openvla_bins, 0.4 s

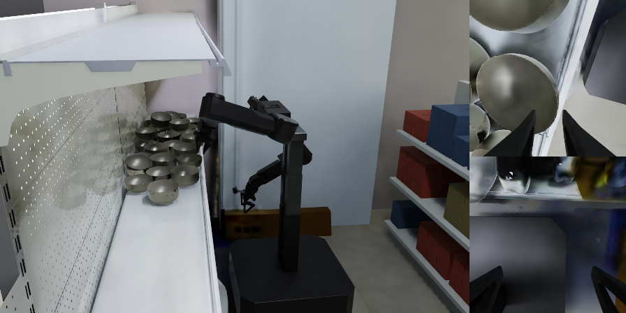R 55 300 2554, -34 90 28, -13 -35 93, 99. L -168 -25 2144, -26 90 34, 92 13 37, 30. Base. Camera 795, 0 -94 -34

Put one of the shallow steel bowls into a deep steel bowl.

128 128 128 128 128 128 253 129 145 133 125 130 126 77 128 128 128
